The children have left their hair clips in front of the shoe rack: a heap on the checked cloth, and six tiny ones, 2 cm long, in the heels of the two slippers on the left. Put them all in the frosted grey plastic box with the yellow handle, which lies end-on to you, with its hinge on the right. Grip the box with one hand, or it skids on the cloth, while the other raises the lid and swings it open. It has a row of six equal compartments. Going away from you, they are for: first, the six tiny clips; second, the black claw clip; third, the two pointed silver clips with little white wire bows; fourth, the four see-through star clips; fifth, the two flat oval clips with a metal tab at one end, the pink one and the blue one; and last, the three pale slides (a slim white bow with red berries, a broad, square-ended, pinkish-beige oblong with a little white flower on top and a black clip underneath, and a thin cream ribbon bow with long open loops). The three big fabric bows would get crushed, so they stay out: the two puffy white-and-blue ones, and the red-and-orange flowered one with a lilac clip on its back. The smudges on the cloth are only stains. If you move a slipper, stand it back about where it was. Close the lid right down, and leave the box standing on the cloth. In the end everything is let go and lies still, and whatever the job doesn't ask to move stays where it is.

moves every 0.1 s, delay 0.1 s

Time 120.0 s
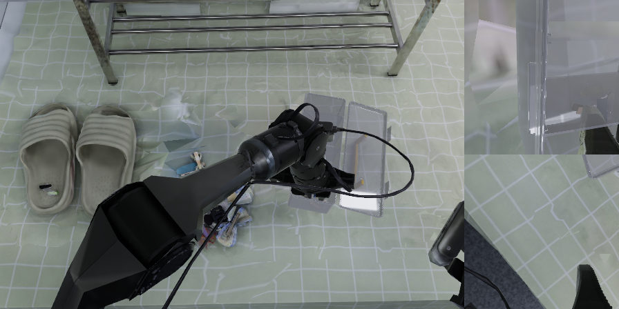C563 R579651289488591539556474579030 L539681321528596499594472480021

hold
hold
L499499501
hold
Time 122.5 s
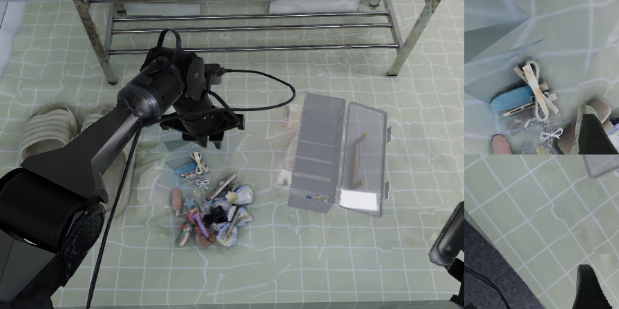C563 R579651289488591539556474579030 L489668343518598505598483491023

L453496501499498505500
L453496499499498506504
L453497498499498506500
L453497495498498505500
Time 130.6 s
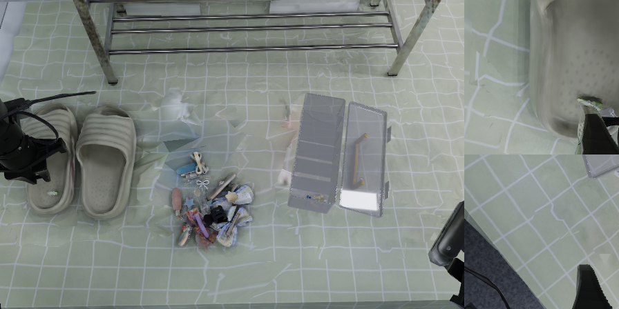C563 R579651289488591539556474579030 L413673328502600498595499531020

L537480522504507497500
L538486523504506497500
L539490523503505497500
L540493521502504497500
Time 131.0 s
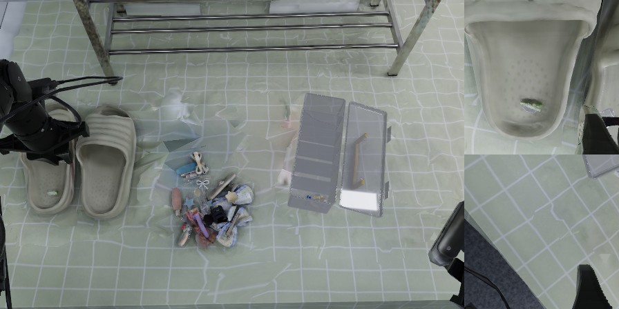C563 R579651289488591539556474579030 L425668334504600502597496522020

L541494519502504497500
L542494517502504497500
L542494517502504497500
L543494515502504497500
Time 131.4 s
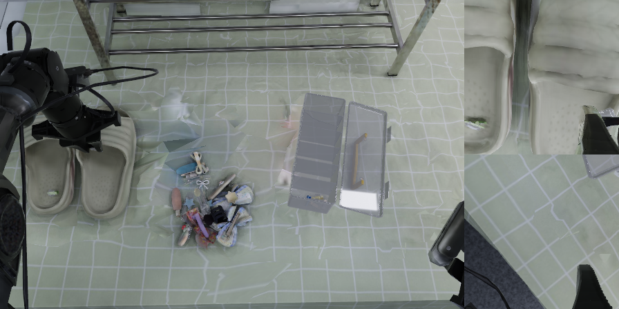C563 R579651289488591539556474579030 L438668340506600503598494516020

L543494513502504497500
L544494511502504496500
L544494510502504496500
L544494508501504496500
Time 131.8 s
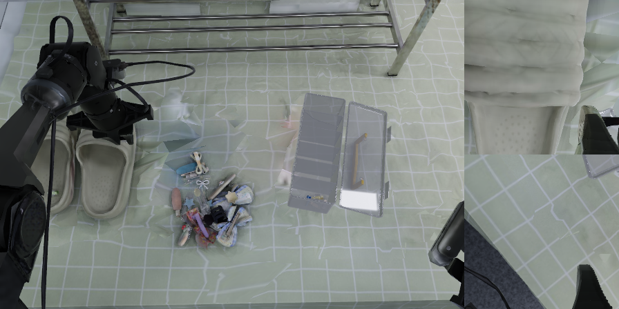C563 R579651289488591539556474579030 L452668344508600505599491511020

L545494507501504496500
L545493505501504496500
L545493503501504496500
L545493500501504496500
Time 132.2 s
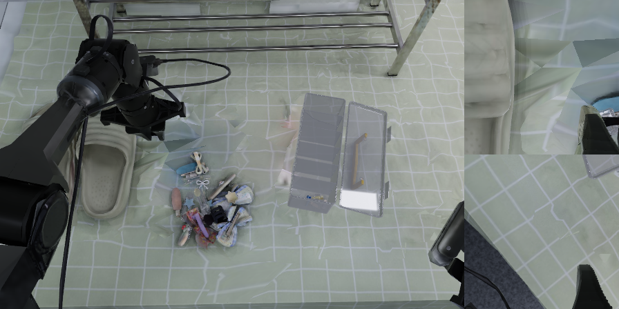C563 R579651289488591539556474579030 L466668346511599505599488505020

L545494499501504496500
L545494497501504496500
L545493496501504496500
L545493495501504496500
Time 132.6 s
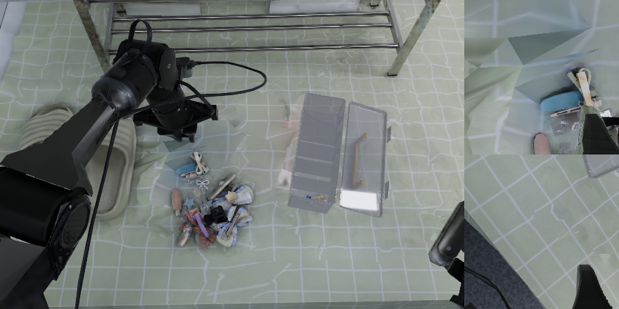C563 R579651289488591539556474579030 L480668345514599505599486500020

L545492494500504496500
L545493492500504496500
L544493490500504496500
L543493487500504496500
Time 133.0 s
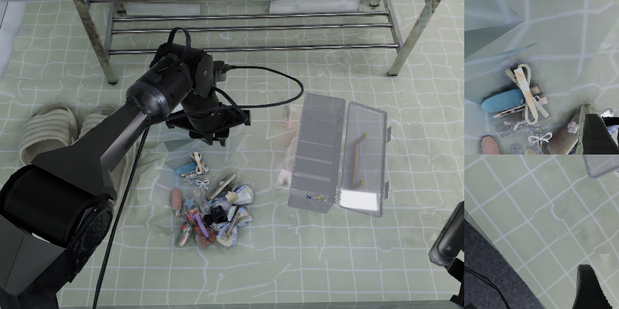C563 R579651289488591539556474579030 L495668343518598505598483494020

L543492486500504495500
L543492485500504495500
L542492484499504496500
L542492483499504496500
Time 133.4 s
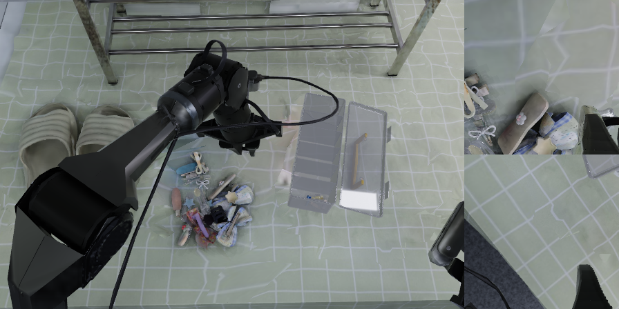C563 R579651289488591539556474579030 L508668338521598504597480489020

L541492481499504496500
L540492479499504496500
L539492478499504496500
L538492476499504496500
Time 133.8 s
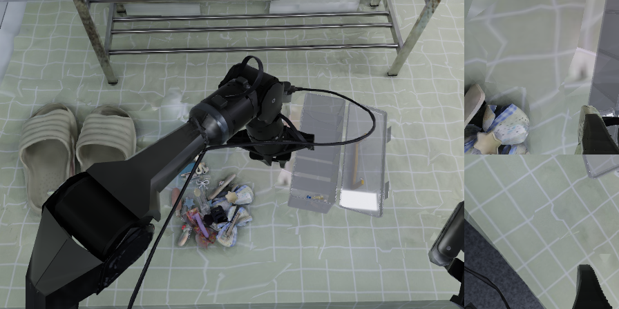C563 R579651289488591539556474579030 L522668332524597502596477485020

L538492476499504496500
L535500477499503496500
L532506480498503496500
L522505488499502497500
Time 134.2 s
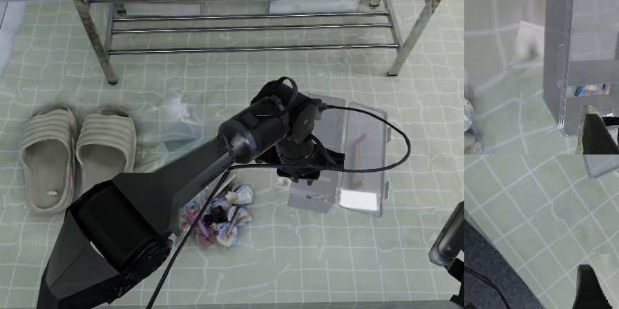C563 R579651289488591539556474579030 L533669323526597499595475480020

L516510497500500497500
L512511502501499497500
L511512504501499497500
L508508502
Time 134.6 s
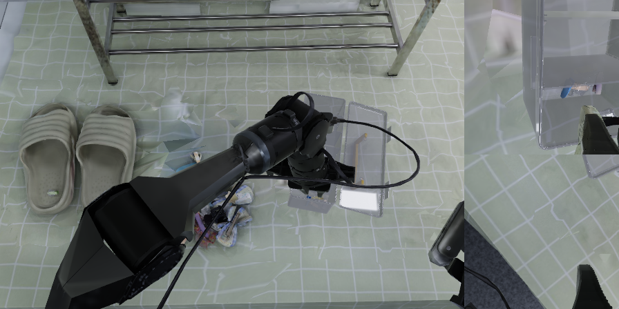C563 R579651289488591539556474579030 L537674321527596498594474480020

L506507501
L506506501
L506506501
L506506501
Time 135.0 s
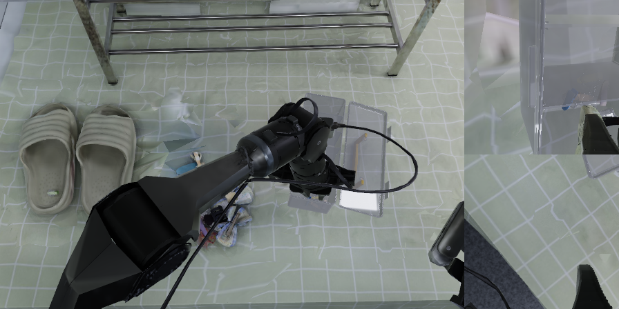C563 R579651289488591539556474579030 L538678321527596498594474480020

L506505501
L506504501
L505504501
L504502501
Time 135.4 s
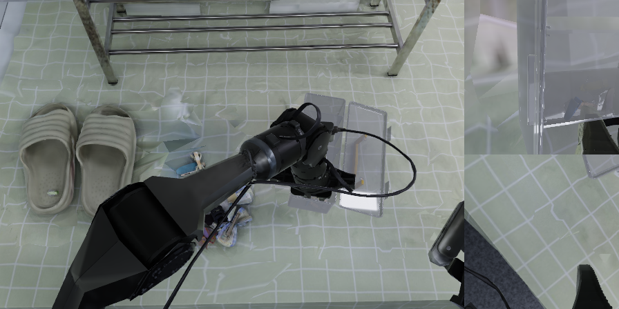C563 R579651289488591539556474579030 L539681321527596498594473480020

L504499501
L503497501
L503496501
L503496501
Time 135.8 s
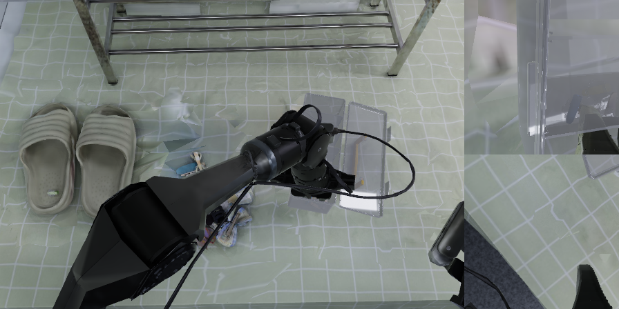C563 R579651289488591539556474579030 L539682321527596498594473480020

L503496501
L503497501
L502497501
L502497501
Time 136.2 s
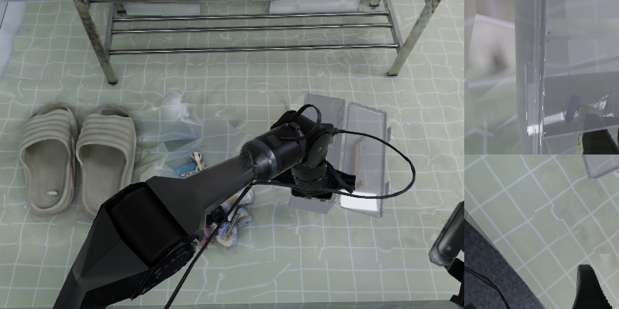C563 R579651289488591539556474579030 L540682321527596498594473481020

L502497502
L501498502
L501498501
hold
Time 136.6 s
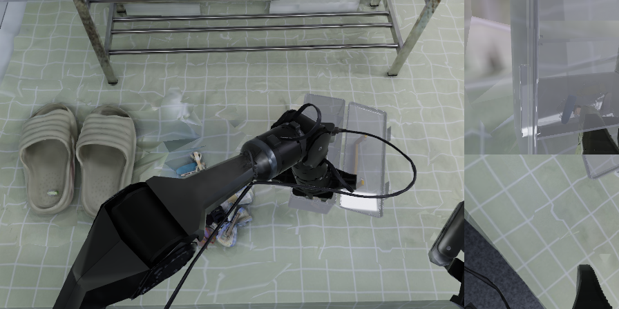C563 R579651289488591539556474579030 L540681321528596498594472480020

hold
L500499500501500500514
L500499500501500500509
hold
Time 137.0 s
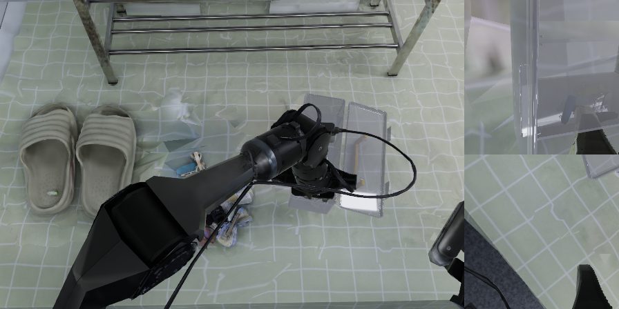C563 R579651289488591539556474579030 L540681321528596498594472480027

hold
hold
hold
hold
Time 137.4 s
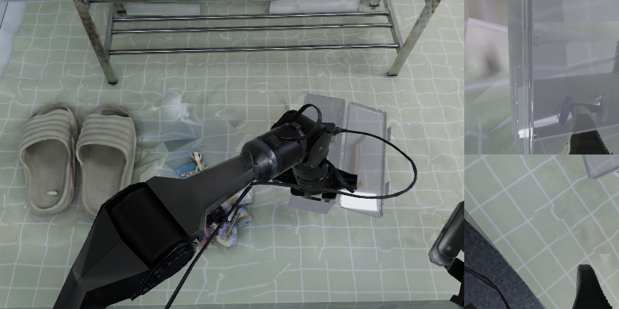C563 R579651289488591539556474579030 L541681321529596499594472480029

L494487500
L490474500
L484464502499499500500
L478460503498498501500
L470471512498493502500
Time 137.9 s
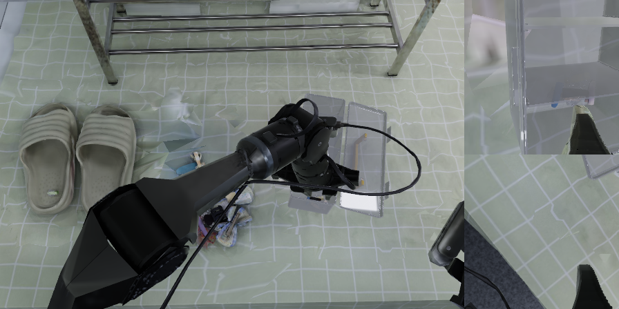C563 R579651289488591539556474579030 L539674321530596499593471479029

L464482519497488503500
L459492523497484504500
L456499523496483505500
L455501521496483505500
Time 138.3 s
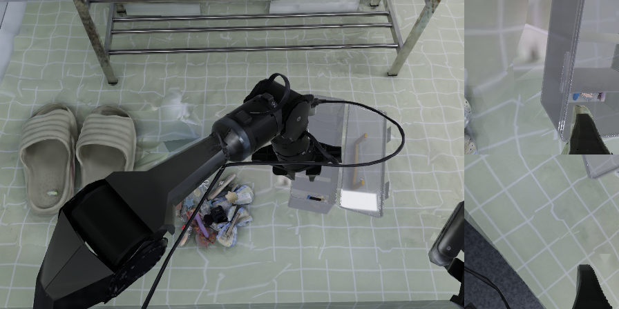C563 R579651289488591539556474579030 L530667327528596502596472491029

L455500519495483504500
L454500517495482504500
L453500516495482504500
L453500514496482504500
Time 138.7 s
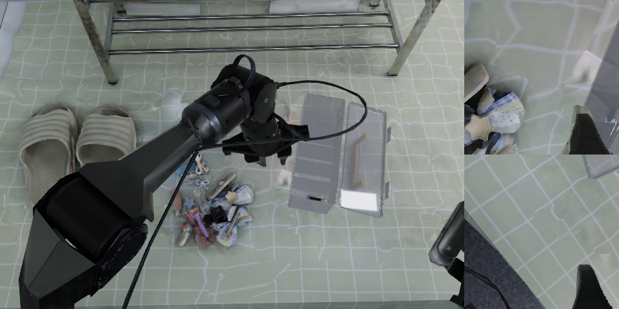C563 R579651289488591539556474579030 L517667334525597504596475510029

L452499512496482504500
L452499510496482504500
L452499510495481504500
L451500508495481504500
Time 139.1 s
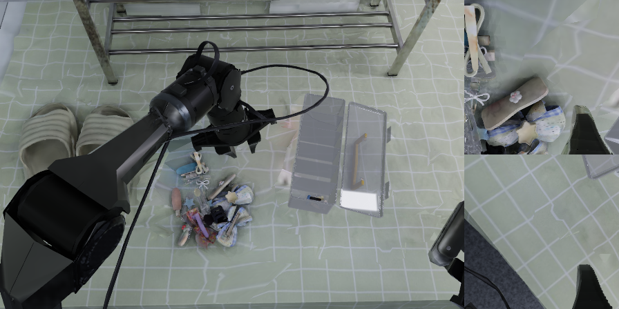C563 R579651289488591539556474579030 L503667339521598506593479529029

L451500506495481504500
L451500503495481504500
L451500502495481503500
L450499500495481503500
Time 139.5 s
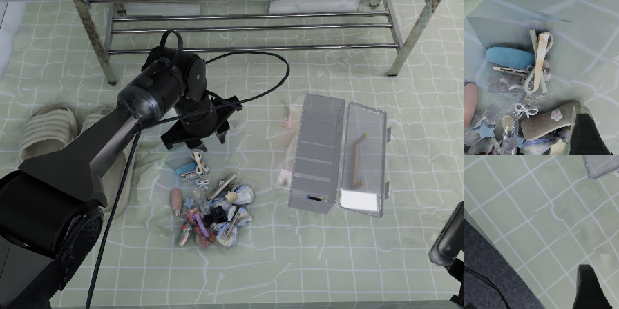C563 R579651289488591539556474579030 L489667342516598507586483548029

L450500498495481503500
L451500496495480503500
L451500494495480503500
L451500492495480503500
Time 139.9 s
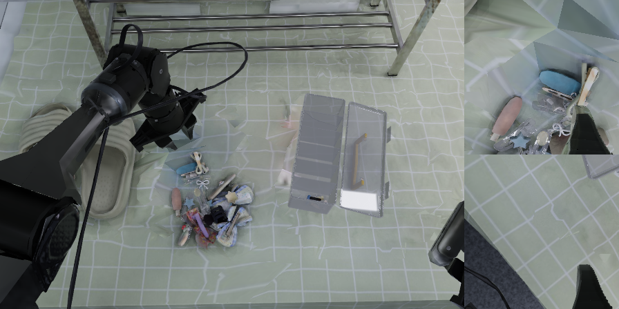C563 R579651289488591539556474579030 L474667343513599507574486565029

L451500490495480503500
L452500488494479503500
L453500486494479503500
L453500484494479503500
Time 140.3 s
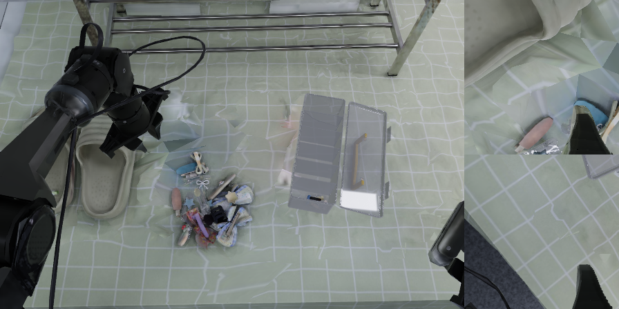C563 R579651289488591539556474579030 L459666341509599506559490580029

L453500482494479503500
L454500480494478502495
L455500478494478502495
L457500475494478502500
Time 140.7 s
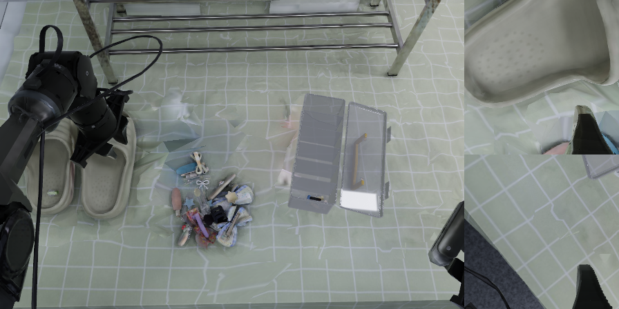C563 R579651289488591539556474579030 L445666337505600504539494592026

L458500474494478502500
L458503473495479502500
L458505473495479502500
L461510478495483502500
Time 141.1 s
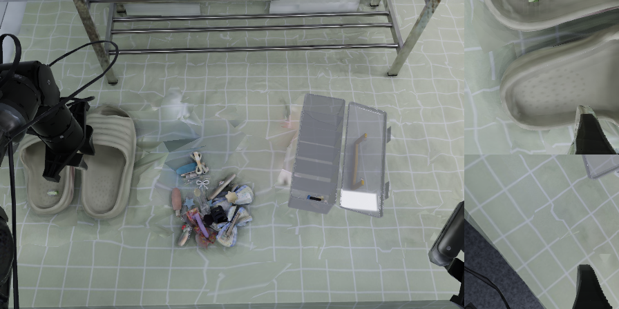C563 R579651289488591539556474579030 L432666331502600501517498599025

L466512484496487501500
L472512489497491501500
L482509493498495501500
L486511495498497500500
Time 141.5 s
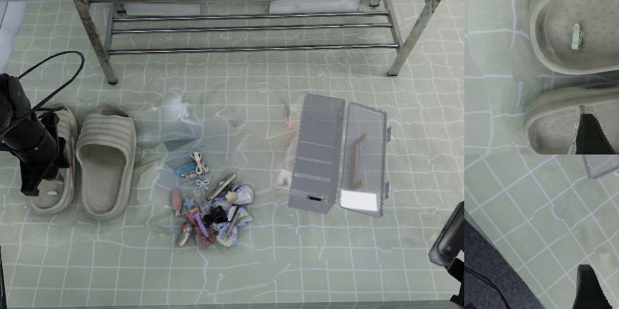C563 R579651289488591539556474579030 L422668326501600499503501600025

L487512495
L486513495
L488513496
L490512496
